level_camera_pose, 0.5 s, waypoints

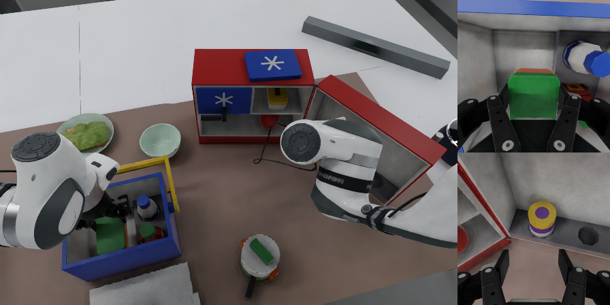R 249 675 491, 35 75 56, 82 4 -57, 63. L -296 716 260, 0 100 0, 95 0 31, 67. Camera 834, 0 83 55, 100 0 0
R562669373535575556582504443063 L426679315500600500595500531067

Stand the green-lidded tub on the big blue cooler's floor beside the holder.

R564672376537576554581502441063 L426691315500600499596500527026
